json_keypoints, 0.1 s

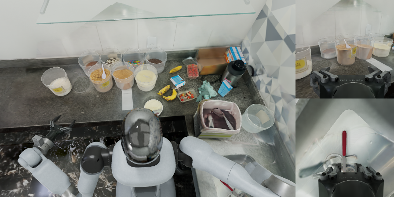R -133 -599 129, -14 -11 -98, 65 -76 0, 36. L 301 462 371, 89 -38 -26, -40 -92 -1, 102. Camera -187 -7 1390, 50 -3 -86, -6 -100 0
{"right": {"points": [-115.5, -585.0, 247.2, -150.5, -577.6, 129.3, -114.6, -619.9, 129.0]}, "left": {"points": [194.7, 507.9, 402.5, 277.1, 406.5, 370.0, 325.2, 518.4, 371.5]}}

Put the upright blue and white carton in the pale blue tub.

{"right": {"points": [-94.0, -584.7, 313.5, -129.9, -587.3, 195.7, -90.6, -626.6, 197.7]}}
